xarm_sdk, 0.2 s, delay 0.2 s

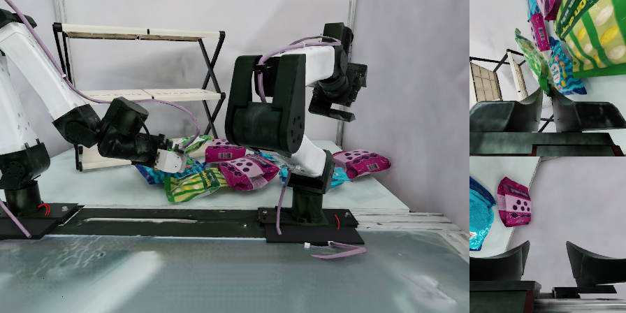R 205 -450 240, 84 -39 -37, 26 -30 92, 84. L 173 43 108, 80 -49 -34, -28 20 -94, 18. Camera -605 -178 324, 96 4 -28, 4 -100 0
right.set_servo_cartesian([204.7, -450.1, 239.6, 112.1, -8.8, 61.5])
right.set_gripper_position(850)
left.set_servo_cartesian([172.7, 43.4, 108.0, -109.9, 1.1, -121.9])
left.set_gripper_position(184)

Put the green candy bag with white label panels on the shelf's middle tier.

right.set_servo_cartesian([204.7, -450.1, 239.7, 112.1, -8.9, 61.5])
left.set_servo_cartesian([177.8, 42.6, 129.2, -106.3, -0.6, -119.2])
left.set_gripper_position(0)
